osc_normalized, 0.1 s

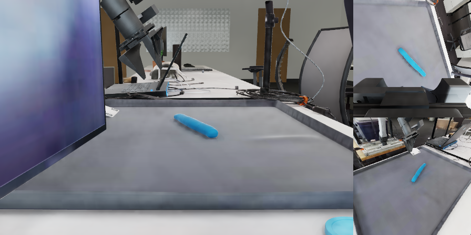R 506 -15 151, 56 13 -82, 78 -40 48, 51. Camera 572 -838 193, 0 98 -19, 100 0 0

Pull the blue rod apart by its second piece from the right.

[0.063, -0.001, -0.030, -0.059, 0.016, 0.097, -0.39]
